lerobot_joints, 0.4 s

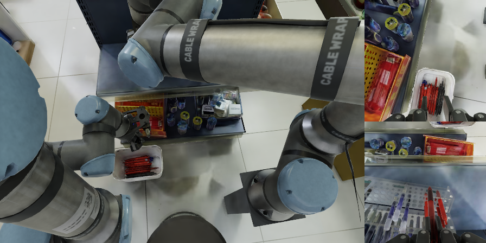R joints -37 -92 -111 -55 77 234, 471 3 755, 30 2 -95, 4 100 4, 9. L joints -93 -101 -158 -6 78 78, 275 101 502, 8 -22 -97, -99 -16 -5, 24. Camera -21 -15 1250, 41 -6 -91, -15 -99 0
{"right_j1.pos": -36.8, "right_j2.pos": -92.1, "right_j3.pos": -110.7, "right_j4.pos": -55.3, "right_j5.pos": 76.9, "right_j6.pos": 234.1, "right_grip.pos": 11, "left_j1.pos": -92.8, "left_j2.pos": -100.5, "left_j3.pos": -157.5, "left_j4.pos": -6.3, "left_j5.pos": 77.6, "left_j6.pos": 77.6, "left_grip.pos": 27}

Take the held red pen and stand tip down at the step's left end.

{"right_j1.pos": -40.1, "right_j2.pos": -99.0, "right_j3.pos": -104.2, "right_j4.pos": -56.1, "right_j5.pos": 75.1, "right_j6.pos": 232.0, "right_grip.pos": 0, "left_j1.pos": -86.3, "left_j2.pos": -107.3, "left_j3.pos": -159.9, "left_j4.pos": -1.5, "left_j5.pos": 84.9, "left_j6.pos": 90.0, "left_grip.pos": 28}
